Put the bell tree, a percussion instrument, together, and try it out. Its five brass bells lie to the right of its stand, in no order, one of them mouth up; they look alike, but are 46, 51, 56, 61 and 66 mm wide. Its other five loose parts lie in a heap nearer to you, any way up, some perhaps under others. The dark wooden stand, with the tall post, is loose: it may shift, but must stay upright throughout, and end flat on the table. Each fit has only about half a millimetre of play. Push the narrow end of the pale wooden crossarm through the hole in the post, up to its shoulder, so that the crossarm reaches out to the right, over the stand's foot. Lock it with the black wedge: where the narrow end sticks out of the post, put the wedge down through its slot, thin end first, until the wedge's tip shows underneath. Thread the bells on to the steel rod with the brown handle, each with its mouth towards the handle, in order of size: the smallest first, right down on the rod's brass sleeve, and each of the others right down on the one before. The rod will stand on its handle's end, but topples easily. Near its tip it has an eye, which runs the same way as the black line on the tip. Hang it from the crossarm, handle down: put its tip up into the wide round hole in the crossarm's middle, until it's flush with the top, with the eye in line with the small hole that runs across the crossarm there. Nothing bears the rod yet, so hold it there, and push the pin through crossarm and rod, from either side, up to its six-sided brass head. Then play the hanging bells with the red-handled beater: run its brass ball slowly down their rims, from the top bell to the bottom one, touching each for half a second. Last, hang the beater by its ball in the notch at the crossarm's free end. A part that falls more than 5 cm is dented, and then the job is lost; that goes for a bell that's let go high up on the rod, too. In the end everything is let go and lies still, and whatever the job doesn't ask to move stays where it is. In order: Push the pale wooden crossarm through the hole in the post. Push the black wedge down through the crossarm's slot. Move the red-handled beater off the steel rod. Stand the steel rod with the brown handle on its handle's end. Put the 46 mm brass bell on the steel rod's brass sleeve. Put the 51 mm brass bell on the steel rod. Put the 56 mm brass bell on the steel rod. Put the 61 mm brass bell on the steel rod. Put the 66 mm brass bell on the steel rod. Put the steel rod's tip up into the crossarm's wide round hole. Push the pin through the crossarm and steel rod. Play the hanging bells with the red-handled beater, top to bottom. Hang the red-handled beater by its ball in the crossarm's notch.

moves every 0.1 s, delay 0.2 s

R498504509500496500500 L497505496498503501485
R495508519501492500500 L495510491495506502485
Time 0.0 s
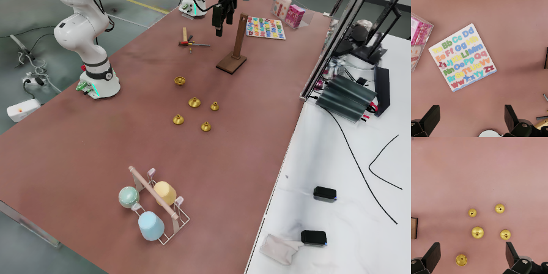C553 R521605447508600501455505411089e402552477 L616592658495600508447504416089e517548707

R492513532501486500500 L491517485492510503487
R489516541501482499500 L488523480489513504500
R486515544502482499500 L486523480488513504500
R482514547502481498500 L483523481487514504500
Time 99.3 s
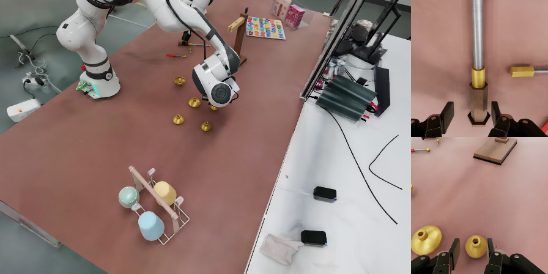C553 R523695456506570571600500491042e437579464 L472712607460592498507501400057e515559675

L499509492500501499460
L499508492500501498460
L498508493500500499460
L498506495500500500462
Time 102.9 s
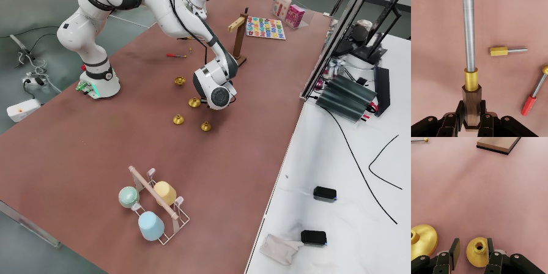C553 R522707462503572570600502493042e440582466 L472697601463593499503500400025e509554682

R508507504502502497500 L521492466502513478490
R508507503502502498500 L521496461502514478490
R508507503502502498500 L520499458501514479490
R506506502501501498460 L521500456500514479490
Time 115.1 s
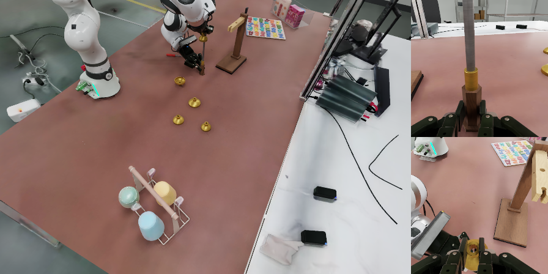C553 R505653533524571566595497469020e386548487 L507709531567533434430499428025e494594643

R507506505
R507506505
R506507505
R506506504
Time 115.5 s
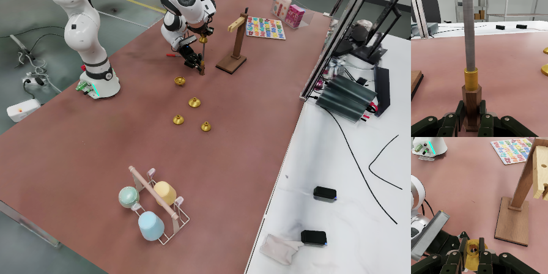C553 R505655533524571566595498468020e387548487 L507709531567533434430499428025e494594643

R506505504
R506503504
R506501504
R506500504
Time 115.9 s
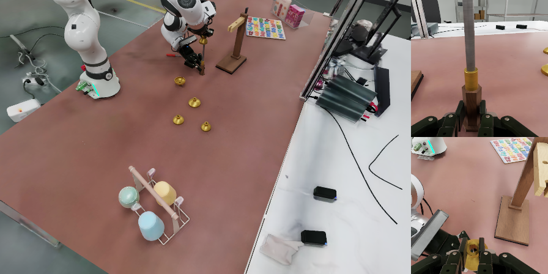C553 R506657533524572566595498468020e388548487 L507709531567533434430499428025e494594643

R506500504
R505500504
R504501503
R502501502
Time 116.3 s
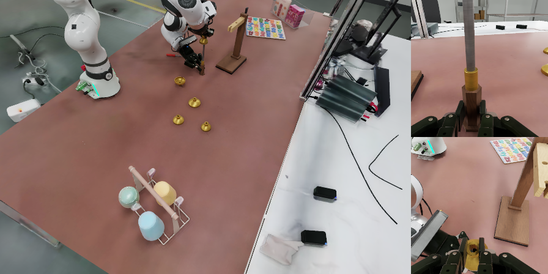C553 R506657533524571566595498468020e389549487 L507709531567533434430499428025e494594643

hold
hold
hold
hold
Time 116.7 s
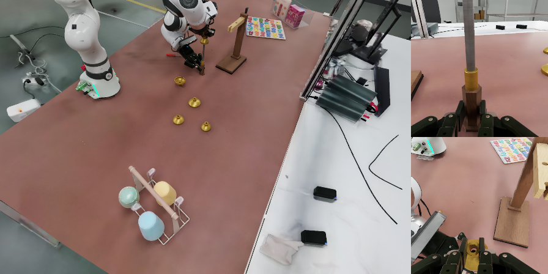C553 R507657534524572566595498468020e390549487 L507709531567533434430499428025e494594643

hold
hold
hold
hold
hold
hold
hold
R499500499
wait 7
R499501499
R499502499
R499503499
R499504499
R498505499
R498506499
R499507499
R499507500
R499508500
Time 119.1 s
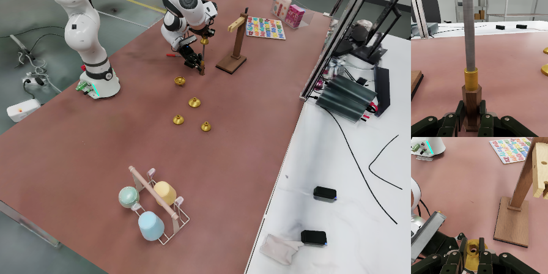C553 R507658534524571566594499467020e390549487 L507709531567533434430499428025e494594643

R499508500
R500509500
R500508500
R500507500
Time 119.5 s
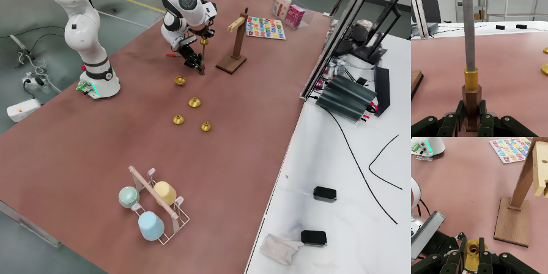C553 R507658534524571566594498467020e390549487 L507709531567533434430499428025e494594643

R501507500
R501507501
R501507501
R501507500
R501506500
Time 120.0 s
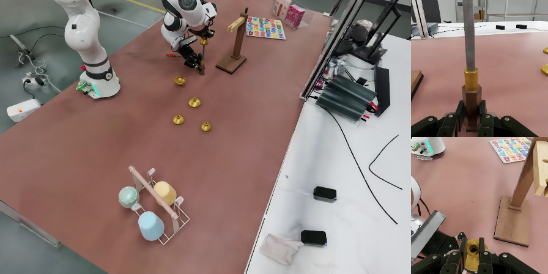C553 R507658534524571566594498467020e391549487 L507709531567533434430499428025e494594643

R501505500
R501502500
hold
R501498501
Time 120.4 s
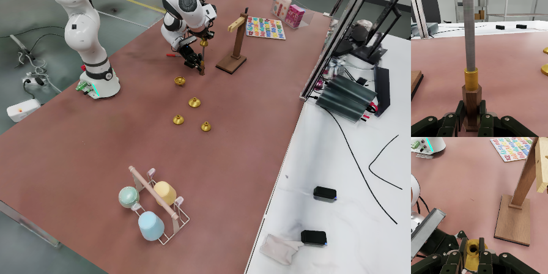C553 R507660534524572566595498468020e392549487 L507709531567533434430500428025e494594643

R501498501
R501498501
R501498501
R501498501
R501498501
R501498501
R501498501
R501500500
R500503500
R500509500
R500514500
R500522500
R500528500
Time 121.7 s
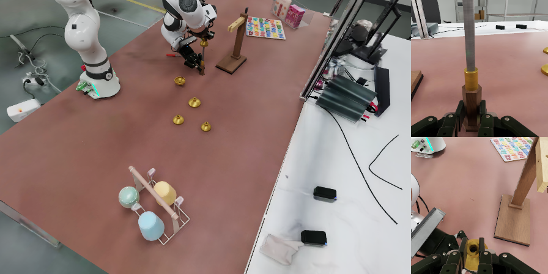C553 R507661534524571566595498468020e393549488 L507709531567533434430500428025e494594643

R500532500
R499534500
R499534500
R499533499
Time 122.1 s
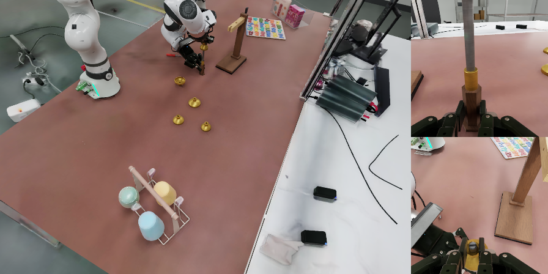C553 R507668534524571566595498468020e397550488 L507709531568533434430500428025e494594643

R500531500
R500531500
R501530500
R501528500
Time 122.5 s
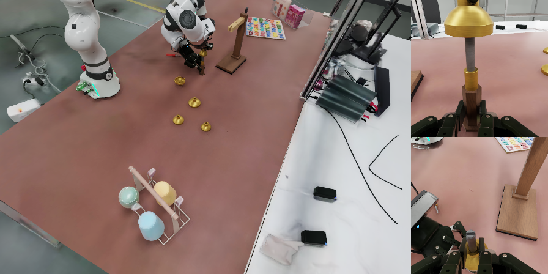C553 R507677534524571566595498468020e403552489 L507709531568533434430500428025e494594643

R501522500
R501519500
R501516500
R501513500
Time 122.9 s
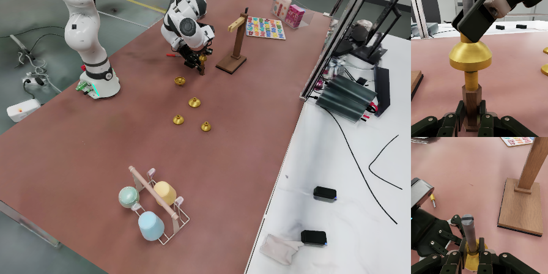C553 R507684534523571566595499468020e408554490 L507709531568533434430500428025e494594643

R501510500
R501510500
R501510500
R501509500
